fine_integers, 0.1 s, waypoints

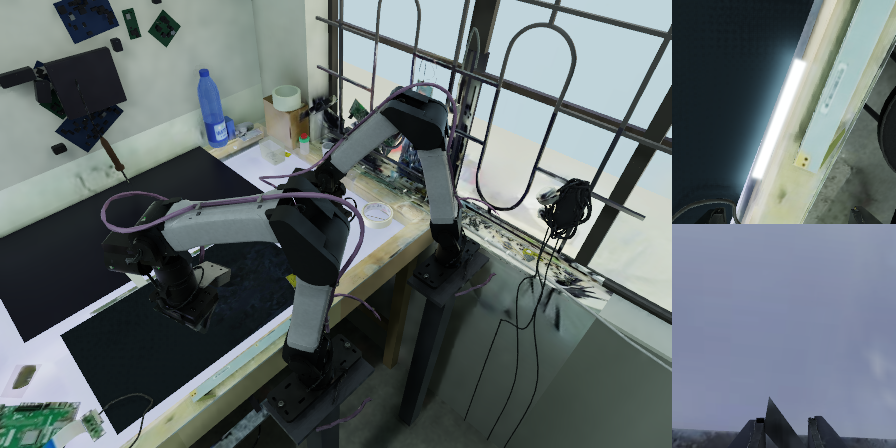R 267 -75 13, 0 0 -100, 13 -99 0, 14. L 189 351 157, -1 0 -100, -94 -34 1, 39. Camera -330 493 856, 52 -51 -69, -70 -72 0
26727,-7530,1303,-31349,-1991,-73,1397,18946,35138,15659,25712,-17945,-180,3890

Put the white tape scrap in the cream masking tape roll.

26587,-7673,1503,-31374,-1995,93,1098,18901,35093,15639,25639,-17982,-165,3908
